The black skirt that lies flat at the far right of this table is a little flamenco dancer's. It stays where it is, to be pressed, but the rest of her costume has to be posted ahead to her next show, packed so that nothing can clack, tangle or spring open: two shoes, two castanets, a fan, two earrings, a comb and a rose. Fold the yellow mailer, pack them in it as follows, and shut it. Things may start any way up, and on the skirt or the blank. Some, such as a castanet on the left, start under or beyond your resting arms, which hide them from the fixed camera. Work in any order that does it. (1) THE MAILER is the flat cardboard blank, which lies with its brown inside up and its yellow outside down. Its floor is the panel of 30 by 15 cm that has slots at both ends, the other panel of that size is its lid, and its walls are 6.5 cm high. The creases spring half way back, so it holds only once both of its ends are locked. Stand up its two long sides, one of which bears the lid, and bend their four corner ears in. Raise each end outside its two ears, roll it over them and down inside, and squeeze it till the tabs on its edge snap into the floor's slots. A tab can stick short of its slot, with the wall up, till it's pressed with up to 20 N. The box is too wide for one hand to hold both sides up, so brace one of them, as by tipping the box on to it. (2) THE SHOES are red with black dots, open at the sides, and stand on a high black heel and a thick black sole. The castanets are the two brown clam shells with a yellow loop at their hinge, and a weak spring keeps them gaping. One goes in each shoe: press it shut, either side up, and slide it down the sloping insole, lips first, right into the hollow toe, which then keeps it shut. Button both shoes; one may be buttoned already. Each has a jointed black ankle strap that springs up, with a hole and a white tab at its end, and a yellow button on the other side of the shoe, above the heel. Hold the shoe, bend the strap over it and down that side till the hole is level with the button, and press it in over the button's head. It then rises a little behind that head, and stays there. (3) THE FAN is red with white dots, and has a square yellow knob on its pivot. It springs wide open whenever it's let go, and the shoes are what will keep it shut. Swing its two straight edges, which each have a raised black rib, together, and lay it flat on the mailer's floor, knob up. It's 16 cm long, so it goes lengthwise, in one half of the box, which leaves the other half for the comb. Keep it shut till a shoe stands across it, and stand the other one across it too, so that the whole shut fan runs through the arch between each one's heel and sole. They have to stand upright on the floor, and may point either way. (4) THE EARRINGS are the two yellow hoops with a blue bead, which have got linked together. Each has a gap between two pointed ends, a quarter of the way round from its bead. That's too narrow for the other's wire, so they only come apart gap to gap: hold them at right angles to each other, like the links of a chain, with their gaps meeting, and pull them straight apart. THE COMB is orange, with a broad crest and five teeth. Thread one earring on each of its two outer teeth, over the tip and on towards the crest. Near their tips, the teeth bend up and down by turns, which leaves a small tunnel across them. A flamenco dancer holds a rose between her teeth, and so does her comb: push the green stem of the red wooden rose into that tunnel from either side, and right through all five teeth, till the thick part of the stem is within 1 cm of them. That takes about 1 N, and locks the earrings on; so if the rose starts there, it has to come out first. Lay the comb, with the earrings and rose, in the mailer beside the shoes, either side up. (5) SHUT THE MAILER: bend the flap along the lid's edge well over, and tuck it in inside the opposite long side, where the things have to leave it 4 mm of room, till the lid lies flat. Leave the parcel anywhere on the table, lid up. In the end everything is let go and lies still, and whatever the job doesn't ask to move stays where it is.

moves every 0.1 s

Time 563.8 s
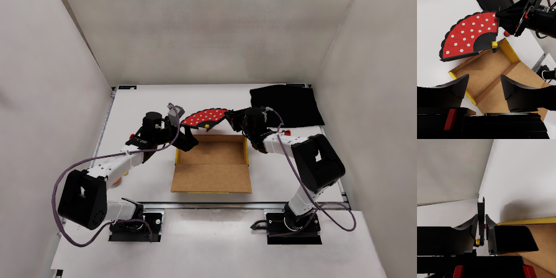C556 R518693412468534588525593473015 L477693383568545557572471437086

R497484501508500503490 L512490509
R497484501508500503490 L509489508
R497484501508500503490 L507489507
R497484501508500503490 L506488506
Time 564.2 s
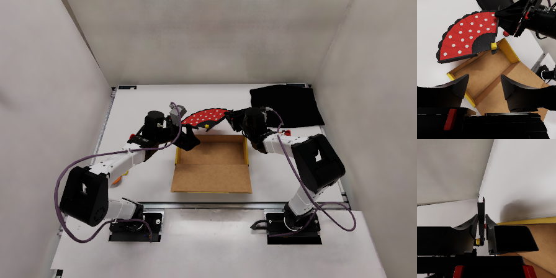C556 R518693412467533589524593474015 L478694384569546556571470437086

R497484501508500503490 L505488506
R499485502507500502490 L505488506
R500486503506501502490 L505488506
R501488503505501501490 L505488506
